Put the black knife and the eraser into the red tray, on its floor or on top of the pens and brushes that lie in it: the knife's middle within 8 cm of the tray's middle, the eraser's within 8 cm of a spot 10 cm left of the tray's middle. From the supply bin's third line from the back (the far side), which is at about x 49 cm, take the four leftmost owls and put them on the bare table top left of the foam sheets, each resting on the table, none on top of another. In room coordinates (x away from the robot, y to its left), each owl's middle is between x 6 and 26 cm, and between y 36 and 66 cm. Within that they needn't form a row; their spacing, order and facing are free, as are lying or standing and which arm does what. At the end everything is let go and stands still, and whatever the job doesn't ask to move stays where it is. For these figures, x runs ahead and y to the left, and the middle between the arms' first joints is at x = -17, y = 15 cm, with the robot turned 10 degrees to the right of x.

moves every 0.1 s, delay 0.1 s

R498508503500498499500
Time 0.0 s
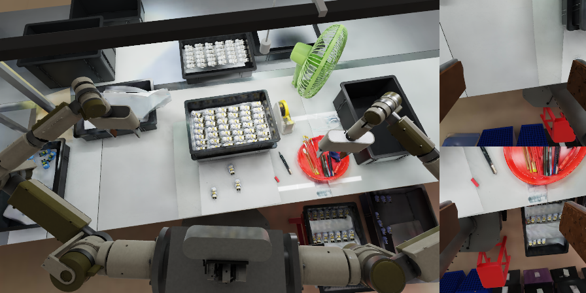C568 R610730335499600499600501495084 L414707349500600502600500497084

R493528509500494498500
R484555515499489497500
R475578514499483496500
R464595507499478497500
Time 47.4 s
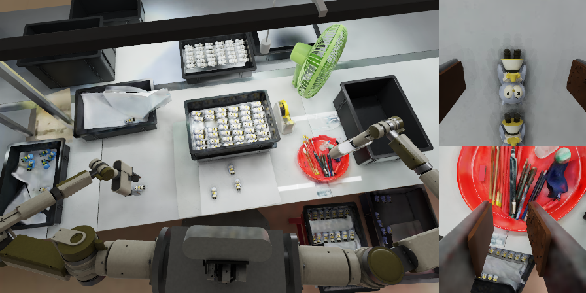C568 R635771350497600508593500537027 L395807323525597493514489402084

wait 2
L502499507
L510496526501499498500
L523490552503499495500
L535481573504499494500
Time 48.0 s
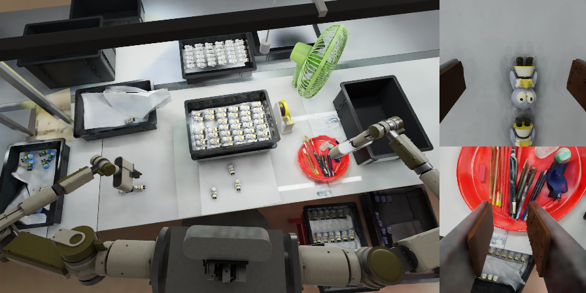C568 R635771350497600508593500537027 L400805333528596495516490402084

L547469587505499493500
L558456595506499492500
L566444594506500491500
L568436584505501491500
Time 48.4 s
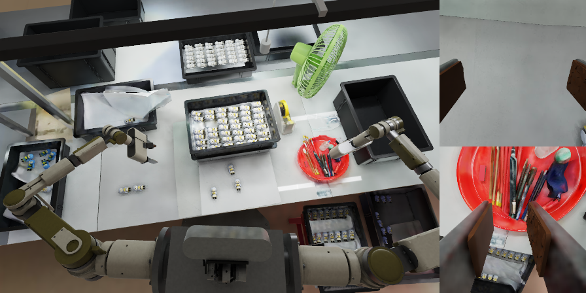C568 R635771350497600508593500537027 L423788371540592502517495402084

L570431573505501492500
L563436556505502494500
L551446539504502495500
L531467522502501497500
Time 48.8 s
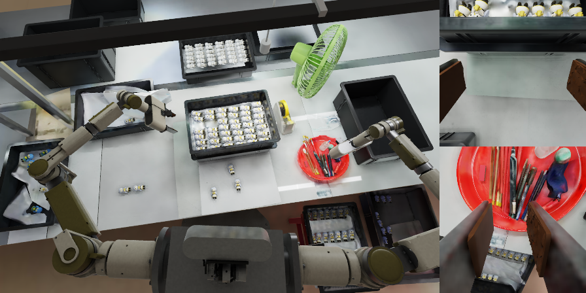C568 R635771350497600508593500537027 L450761395549587507515499401084

L511487508
L503497502
hold
hold
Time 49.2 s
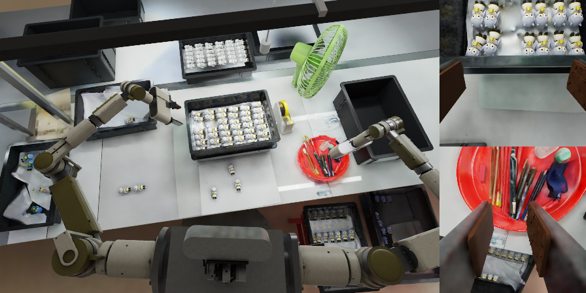C568 R635771350497600508593500537027 L453758397550586507515500401084

hold
L505503503
L518510512
L536520522
L554528526
L567534524
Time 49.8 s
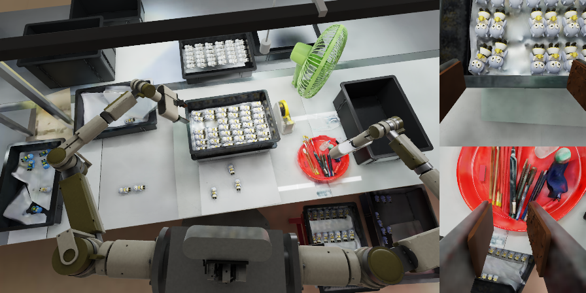C568 R635771350497600508593500537027 L466765405550587507516499401084

L572535519
L575535510
L569531503
L555524498
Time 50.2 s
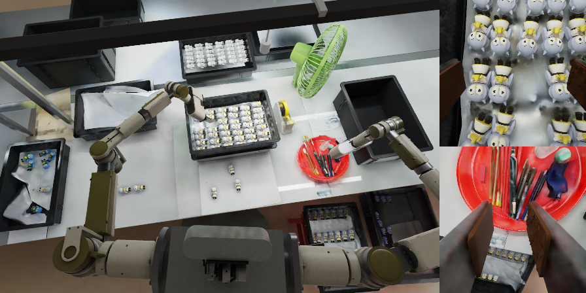C568 R635771350497600508593500537027 L495779410550587507516499401084

L534514496
L514506497
L503501499
hold
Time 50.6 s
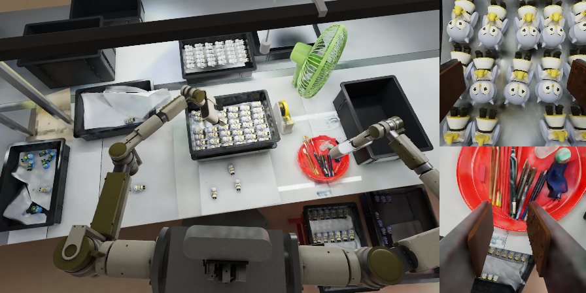C568 R635771350497600508593500537027 L504783408550587507515499401084

hold
hold
L505503499500505500466
L510506498500509500466
L513507499500509500486
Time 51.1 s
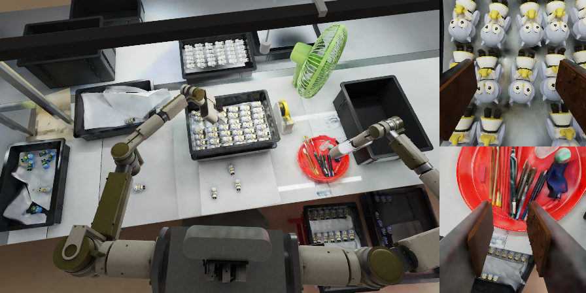C568 R635771350497600508593500537027 L505784409550587504508500400054

L510505499500506500500
L506501499500501500475
L501500500500500500476
L500500500500500500492
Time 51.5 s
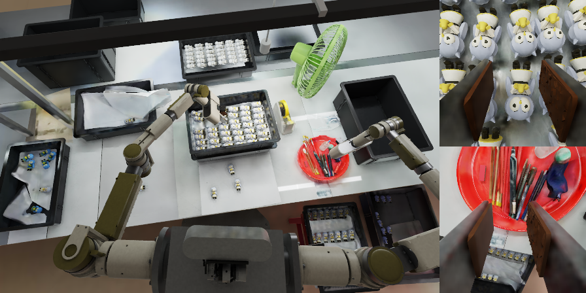C568 R635771350497600508593500537027 L508785408550587501503500400030

hold
hold
hold
L500506500
L500512500
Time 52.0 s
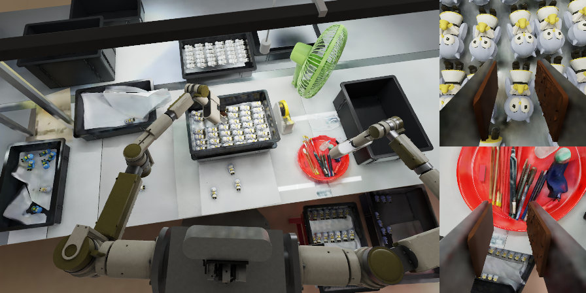C568 R635771350497600508593500537027 L507786408550587501503500400029

L501509499
L501505499
L500505500
L500506500
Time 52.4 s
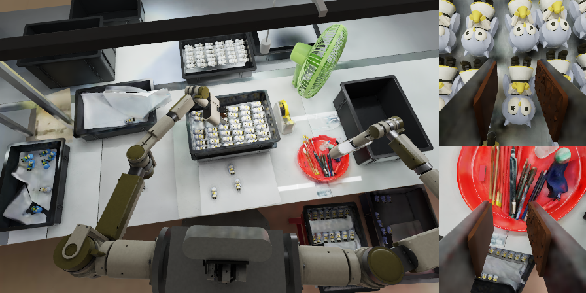C568 R635771350497600508593500537027 L507790408550587501503500400029

L501505499
L501504499
L500504500
L500502500500500500486
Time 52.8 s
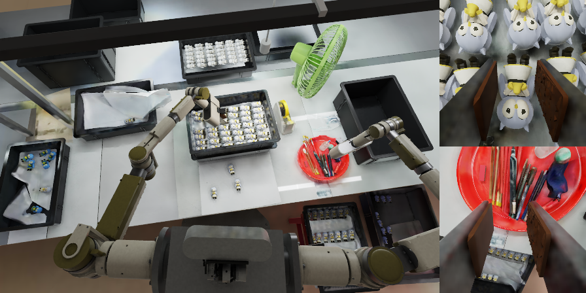C568 R635771350497600508593500537027 L507791408550587501503500400029

L501501500500500500486
L500500500500500500489
L500500500500500500489
L500500500500500500489
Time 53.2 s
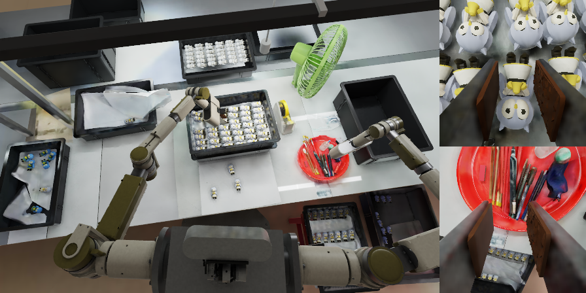C568 R635771350497600508593500537027 L508792408550587501503500400027

L499494500
L496489499
L494487500
L494486501
L495486500
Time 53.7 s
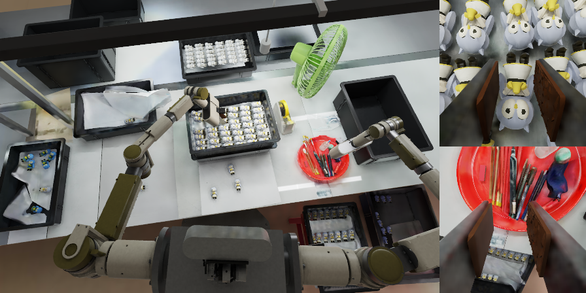C568 R635771350497600508593500537027 L507787407550587501503499400027

L494487500
L496491500
L498496501
hold
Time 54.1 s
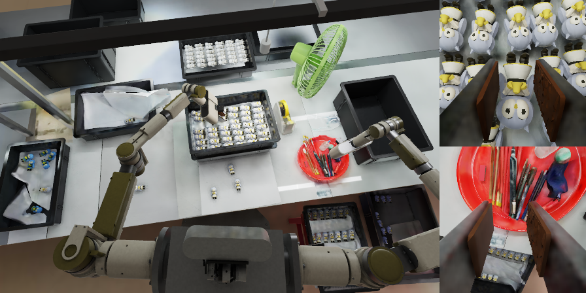C568 R635771350497600508593500537027 L505784407550586501503500400027

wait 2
L495497500
L484490502
L468482503
L454473503
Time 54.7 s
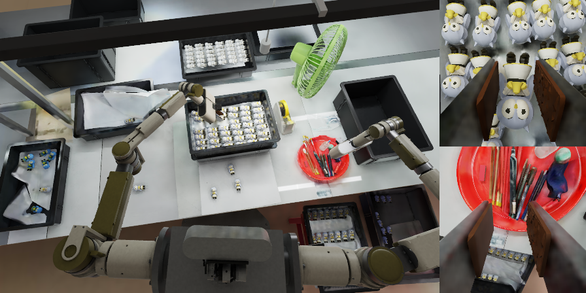C568 R635771350497600508593500537027 L499779408550587501502500400027

L445467498
L438464494
L435461487
L440463482
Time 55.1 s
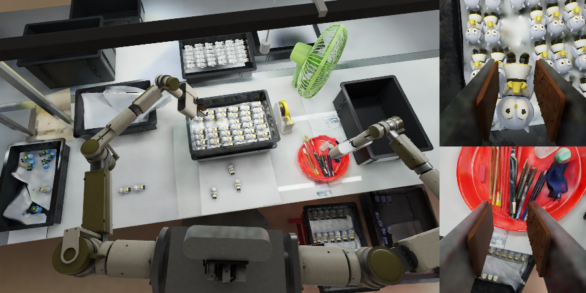C568 R635771350497600508593500537027 L475764405550587501502499400027

L444465478
L454472478
L466480481
L479487487
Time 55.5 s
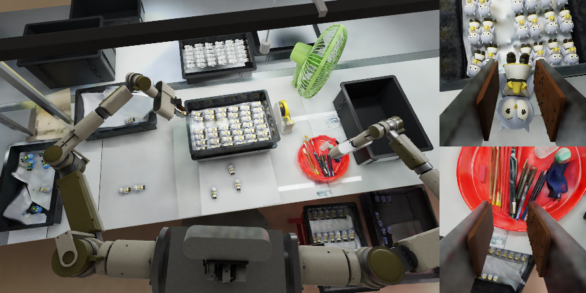C568 R635771350497600508593500537027 L455752397550587501503500400027

L491495495
L498499499
hold
hold
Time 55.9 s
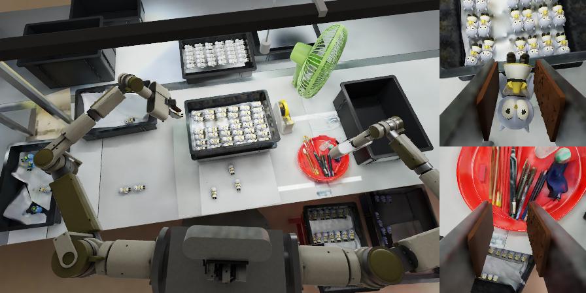C568 R635771350497600508593500537027 L453751395550587501503500400027

hold
L495510496
L481537483499498499490
L463568462497496499490
L450588438495496499490
L445594415495495499490
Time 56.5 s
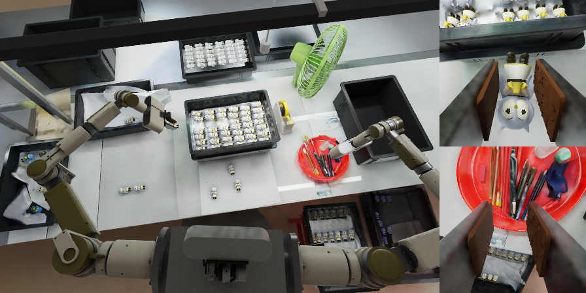C568 R635771350497600508593500537027 L440775381551586501507497400027

L445587397495495500490
L451570390495495501490
L461549397495496501490
L473529418496498501490
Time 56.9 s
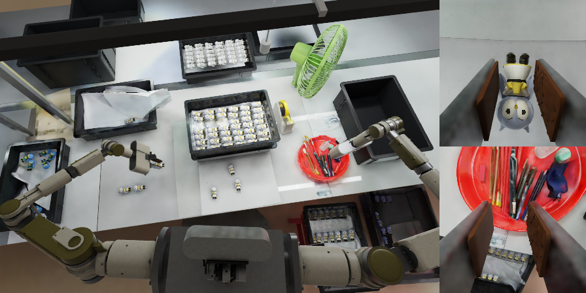C568 R635771350497600508593500537027 L419805338551586498513490401027

L485515448
L493505479
L498501496
hold
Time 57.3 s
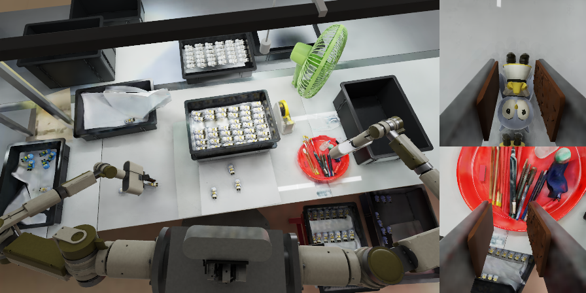C568 R635771350497600508593500537027 L415809325550586497514489402027

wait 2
L500506500
L500511500
L500510499
L500508500
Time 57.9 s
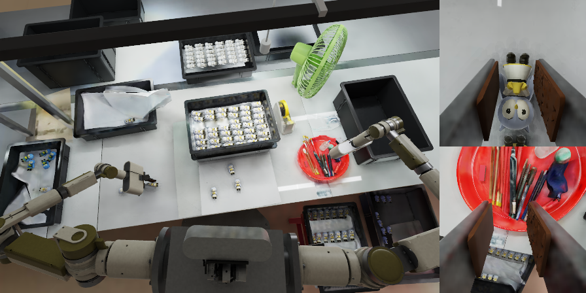C568 R635771350497600508593500537027 L414811326550586498514489402027

L501507500
L501506499
L500505499
L500503500500499500514
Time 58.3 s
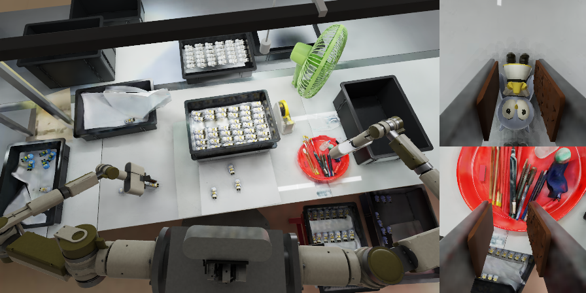C568 R635771350497600508593500537027 L415814325550586498514489402027

L500501500500499500508
hold
hold
hold
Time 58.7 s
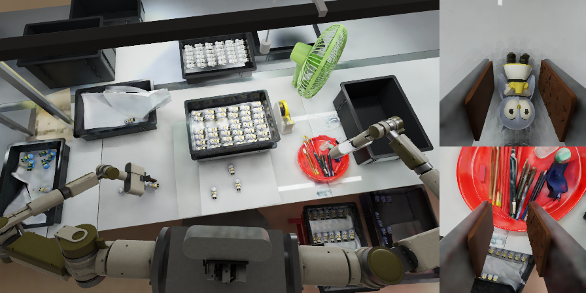C568 R635771350497600508593500537027 L414814326550586498514490402036

hold
hold
L500494500500500500540
L500488500500500500540
L500487500500500500528
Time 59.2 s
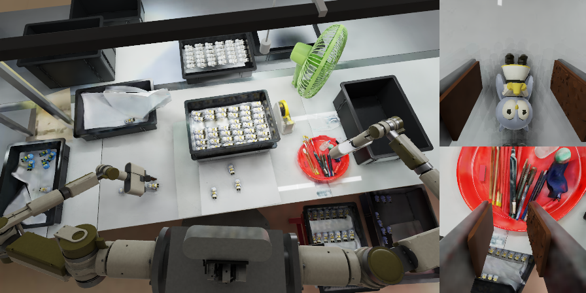C568 R635771350497600508593500537027 L415812325550586498515489402075

L500486501500500500509
L500485501
L500485501
L500492500
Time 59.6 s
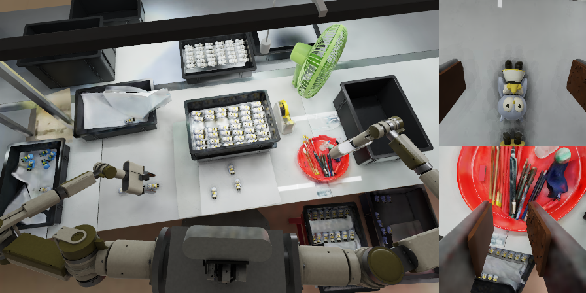C568 R635771350497600508593500537027 L415806326550586498514489402084

hold
hold
hold
L504497510501500499500
L517489536502499496500
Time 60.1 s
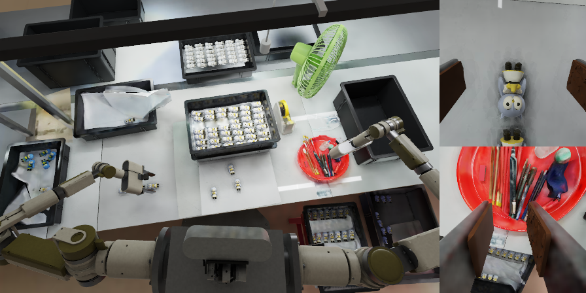C568 R635771350497600508593500537027 L415805327551586498515489402084

L534476567504498492500
L550458590506499489500
L562441600507500488500
L570427597508500488500
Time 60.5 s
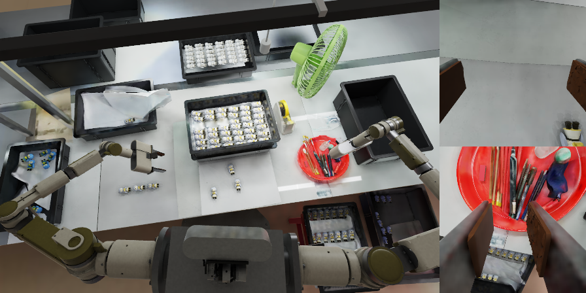C568 R635771350497600508593500537027 L435789361563577505517493402084

L568424582508501488500
L555433559506502491500
L537455536503502495500
L515482514
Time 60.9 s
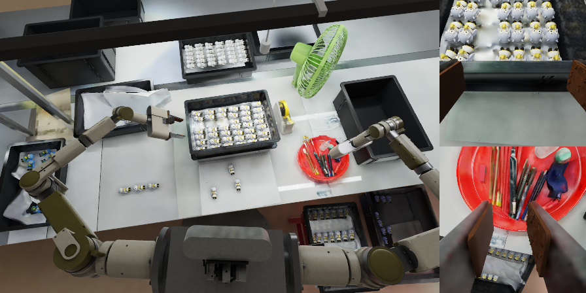C568 R635771350497600508593500537027 L459762387573567510514499401084

L503496503
hold
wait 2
L503501503
L512506511
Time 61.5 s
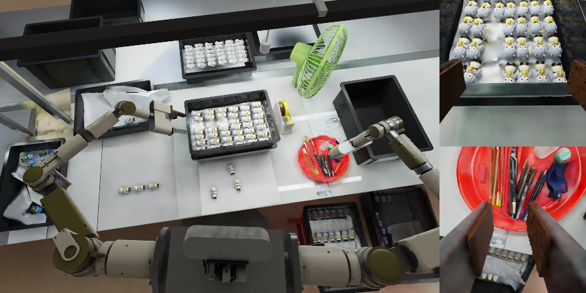C568 R635771350497600508593500537027 L460761388573567510515499401084

L525511522
L537516528
L548520530
L559523530
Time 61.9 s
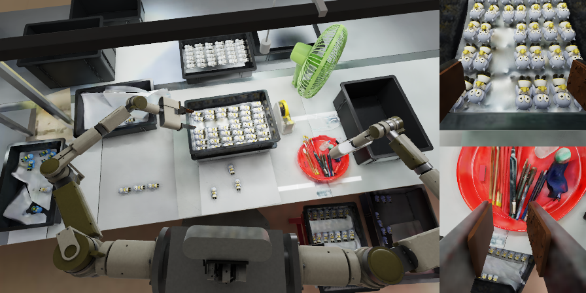C568 R635771350497600508593500537027 L474768399573567510515499401084

L566523527
L566522523
L570521514
L565519507
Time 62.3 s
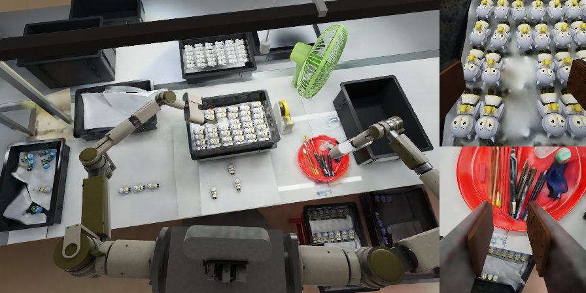C568 R635771350497600508593500537027 L501777409573567510515499401084

L555514502
L543509499
L527506498
L511503498
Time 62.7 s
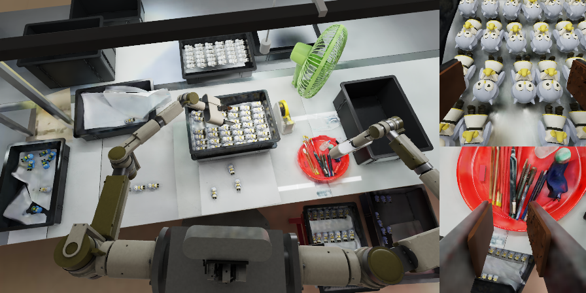C568 R635771350497600508593500537027 L519782409573567510514499401084

L502501499
hold
hold
hold
L506503500501500500466
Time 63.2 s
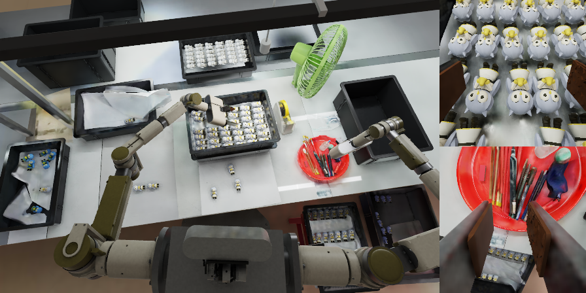C568 R635771350497600508593500537027 L520782408573567510514499401084

L511506499500501500466
L513507498500502500486
L509504499
L504501499500500499471
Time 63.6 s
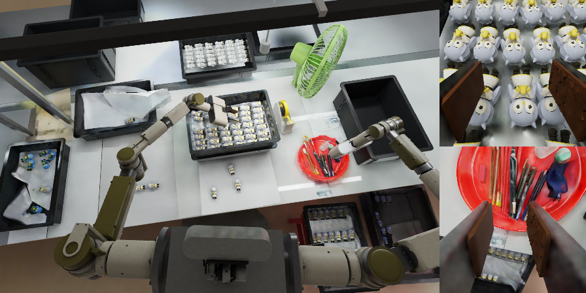C568 R635771350497600508593500537027 L523784409574567510513500401052

L501501500500500500471
L500501500500500500489
hold
hold
